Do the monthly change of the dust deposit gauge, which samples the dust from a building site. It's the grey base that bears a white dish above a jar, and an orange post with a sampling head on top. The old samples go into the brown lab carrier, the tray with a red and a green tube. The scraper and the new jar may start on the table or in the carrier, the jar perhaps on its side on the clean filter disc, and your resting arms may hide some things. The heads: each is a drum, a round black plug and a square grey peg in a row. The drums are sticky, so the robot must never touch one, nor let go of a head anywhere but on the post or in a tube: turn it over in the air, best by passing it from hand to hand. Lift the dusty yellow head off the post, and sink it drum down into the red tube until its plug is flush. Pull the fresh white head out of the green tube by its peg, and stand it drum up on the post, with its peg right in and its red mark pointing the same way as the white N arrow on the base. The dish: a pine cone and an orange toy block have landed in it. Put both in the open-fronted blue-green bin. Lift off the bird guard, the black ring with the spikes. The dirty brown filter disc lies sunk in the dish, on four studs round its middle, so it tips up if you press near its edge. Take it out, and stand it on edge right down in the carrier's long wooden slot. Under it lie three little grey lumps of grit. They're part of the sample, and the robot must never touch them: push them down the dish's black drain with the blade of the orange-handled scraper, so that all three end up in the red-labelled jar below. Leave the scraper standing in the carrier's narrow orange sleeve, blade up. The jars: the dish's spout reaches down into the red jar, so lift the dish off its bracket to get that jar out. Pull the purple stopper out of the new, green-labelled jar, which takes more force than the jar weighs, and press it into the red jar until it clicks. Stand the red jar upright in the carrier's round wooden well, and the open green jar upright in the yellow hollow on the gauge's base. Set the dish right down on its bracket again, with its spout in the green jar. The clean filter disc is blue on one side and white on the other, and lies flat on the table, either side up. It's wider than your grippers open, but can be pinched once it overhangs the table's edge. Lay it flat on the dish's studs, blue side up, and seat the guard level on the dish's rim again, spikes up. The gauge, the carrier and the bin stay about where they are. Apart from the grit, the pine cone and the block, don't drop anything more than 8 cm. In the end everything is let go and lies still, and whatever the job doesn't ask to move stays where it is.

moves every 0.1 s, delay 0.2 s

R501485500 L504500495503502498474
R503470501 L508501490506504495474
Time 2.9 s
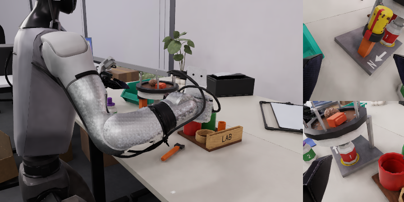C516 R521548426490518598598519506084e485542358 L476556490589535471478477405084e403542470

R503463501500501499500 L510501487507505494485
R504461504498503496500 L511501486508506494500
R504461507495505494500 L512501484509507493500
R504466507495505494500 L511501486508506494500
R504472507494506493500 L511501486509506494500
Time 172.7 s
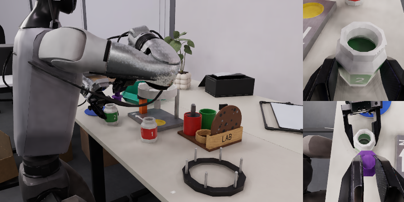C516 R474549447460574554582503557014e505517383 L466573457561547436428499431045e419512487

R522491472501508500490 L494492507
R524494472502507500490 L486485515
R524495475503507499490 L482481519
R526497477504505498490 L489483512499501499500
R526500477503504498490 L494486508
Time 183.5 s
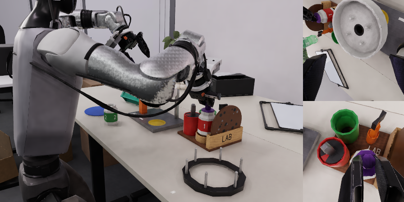C516 R540551422541574553578501438015e502519361 L493528462554577466444563554074e425493485

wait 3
R500500500500500499490
R500501499500500498490
R500503499
R500504499
R501504499
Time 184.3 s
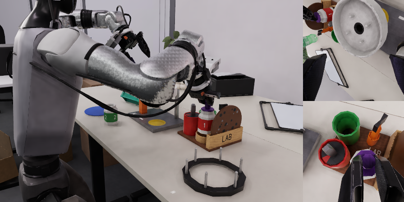C516 R540551423542573553579500438015e501519361 L493528463554577466444563554074e425493485

R500505499
R500506499
R500507499
R499507500
R499507499
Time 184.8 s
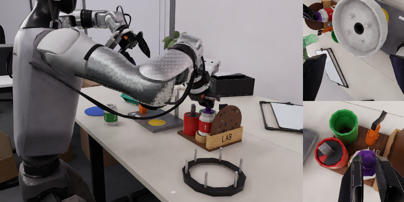C516 R541553423543573553578499438015e501520361 L493528463554577466444563554074e425493485

R499508499
R500509499
R500510500
R500509500
R500506500
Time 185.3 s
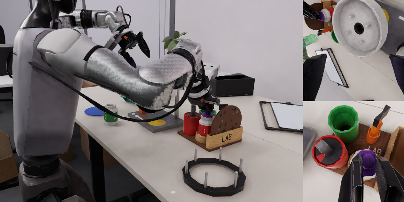C516 R540556423543573553578499438015e501521361 L493528463554577466444563554074e425493485

R500503499
R500503498
R500503498
R500502498
R500502498
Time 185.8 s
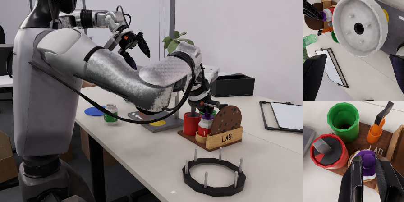C516 R540557423543573553578499438015e500522361 L493528463554577466444563554074e425493485

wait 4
R500501499500500500514
R500501499500500500512
R499501500500500500510
R500497502
R500497502
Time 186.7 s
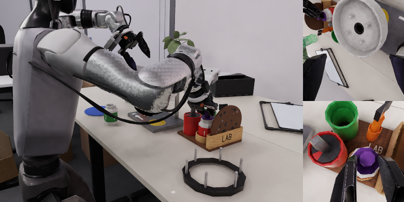C516 R540558422543573553578500438025e500521360 L493528463554577466444563554074e425493485

R500497502
R496486498
R493474493
R488475494502498500500
R485484499503497500500
R474493505507493497500
R465496508511490495500
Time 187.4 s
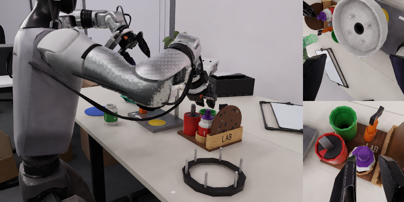C516 R538551420543572554579499439025e499520357 L493528463554577466444563554074e425493485

R471494510510491495500
R472490514512492493538e486516489
R469493513512492494538e484519490
R468497511511492494526
R469493513511492493507
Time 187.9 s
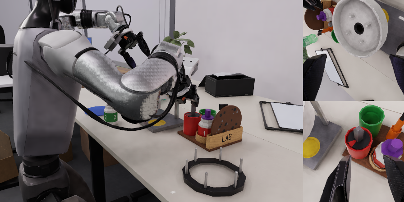C516 R523552423538562568586504449056e493524351 L493528463554577466444563554074e425493485

R465496515512492494500
R463499515512491495500
R463500515512491495500
R461502516511491496500
R459504516511492497500
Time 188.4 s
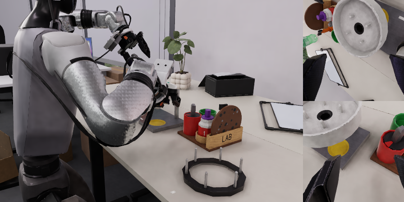C516 R509550429534546582591504459063e484533347 L493528463554577466444563554074e425493485

R458505516511491497500
R457507516510491497500
R457507517510491497500
R455509518510491497500
R454511518510490498500
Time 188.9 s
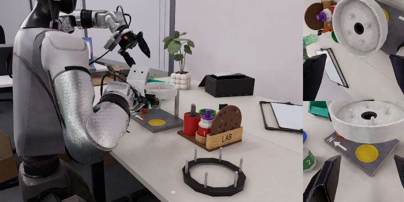C516 R492552437527530592596504471063e474542348 L493528463554577466444563554074e425493485

R455513517510490498500e482511505
R455515517510489498500
R456517516510490499500
R460516514509490500500
R468512509506492500500
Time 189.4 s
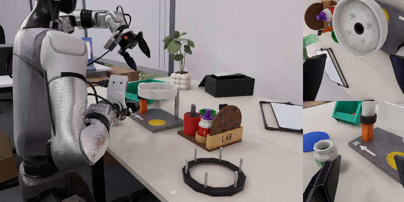C516 R478558444517515597598502482063e468547351 L493528463554577466444563554074e425493485

R474511506504493501500
R477510506504494501500
R478511505504494501500
R479508505503494501500
R481506504503494502500
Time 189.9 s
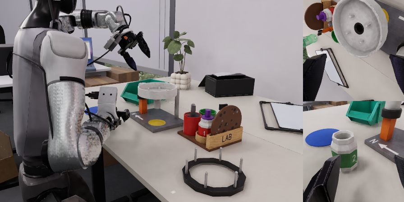C516 R472564447512510599599500488063e465550354 L493528463554577466444563554074e425493485

R482504504503495502500
R482505503503495502500
R482504503502495502500
R482504503502495502500
R483502502502496502500
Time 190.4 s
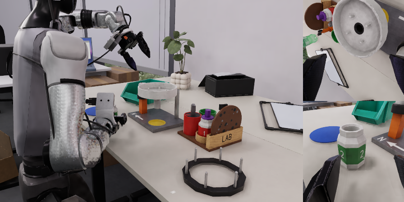C516 R470567448508508599600498492063e464551356 L493528463554577466444563554074e425493485

R485500501502497502500
R486498501502497503500
R487497501501498503500
R487497501501498503500
R487497500501498503500
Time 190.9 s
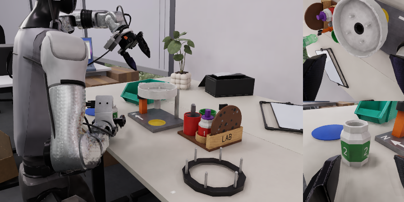C516 R469568449507507600600497494063e464551357 L493528463554577466444563554074e425493485

R489498500501498502500
R493499500
R497498500
hold
hold
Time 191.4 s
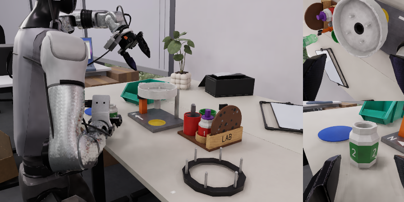C516 R466568449504507600600500496063e463551357 L493528463554577466444563554074e425493485

hold
hold
L502502498505505499500
L505503497510511498500
L507504497514515498500
L507503499515516498500
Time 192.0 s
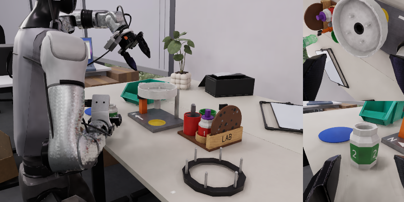C516 R466567449504506600600500496063e463551357 L494529462552578467447561560074e427493485

L507503499515516498500
L506504499514516498500
L506504498514516498500
L506505498514516498500
L506505498514516498500
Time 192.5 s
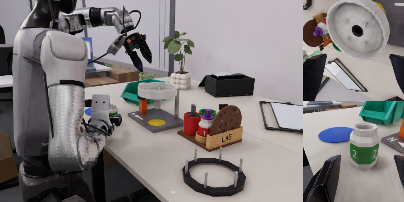C516 R466567449504506600600500496063e463551357 L497531459545584471469545584074e435493483

L505506498514516498500
L505506497514517498500
L506507497514517498500
L506509497515517499500
L506511497515516499500
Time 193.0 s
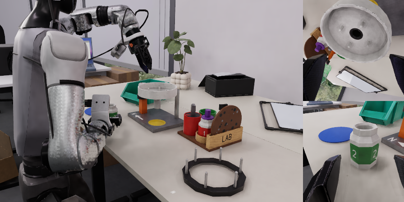C516 R466567449504506600600500496063e463551357 L500533457541588476492530595074e442493481

L505513497514515499500
L504512498512513499500
L503509499510510499500
L503508499508508499500
L502508499507507499500
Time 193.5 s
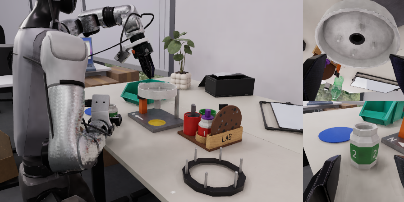C516 R466567449504506600600500496063e463551357 L502538454537591484514511598074e448494479

L502508498507507499500
L502507498507507499500
L502508498507507500500
L502505500505504500500
L501503501503502500500
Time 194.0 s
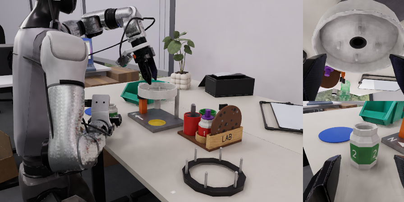C516 R466567449504506600600500496063e463551357 L503541453537592488524503597074e451495478

L500501502
hold
hold
R500501512 L503507501
R500502523500499500500 L506514501501499498500
R500505530 L509519500
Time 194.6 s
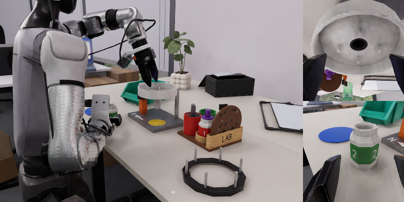C516 R466567450504506600600500496063e463552359 L503542453536593489525501597074e452496477

R500508527 L510517499500499497500
R500507519 L508511499
R500506509 L505504500
R500504503 L502501501
hold
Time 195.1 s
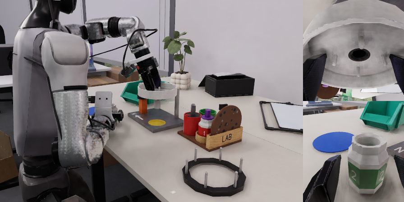C516 R466568460504506600600499496063e464555367 L506548452538592489525501597074e453500477

hold
R501500501500499501460 L500501501501500500476
R501500501500499501460 L500501501501500500476
R500500501500500501460 L500501501501500500485
R500500501500500500460 L500501500500500500488
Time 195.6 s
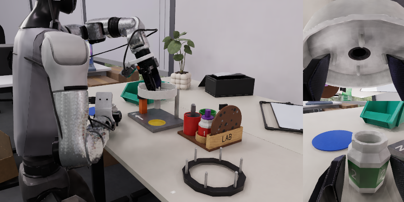C516 R466568460503506600600500497044e464555367 L506548452539592489524501597063e453500477

R500500500500500500460 L500501500500500500488
R500500500500500500460 L500501500500500500488
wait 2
L500495501
L500489501
L499486500
L500487501
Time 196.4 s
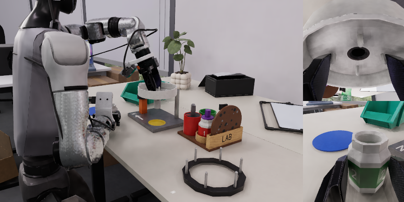C516 R466568460503506600600500497044e464555367 L506548452539592490525500597063e453500477

L500489501
L501489501
L501488501
L501488501
L500488501
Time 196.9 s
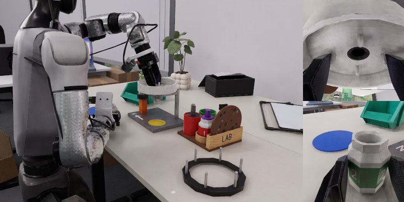C516 R466568460503506600600500497044e464555367 L506544452538592490525500597063e453497476

L500489501
L501492501
L501495501
L501496501
L501496501
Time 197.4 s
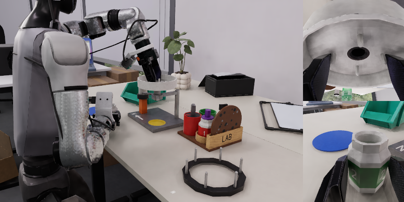C516 R466568460503506600600500497044e464555367 L506542452538592490525500597063e453496476

L501496501
L501497501
L500498501
hold
hold
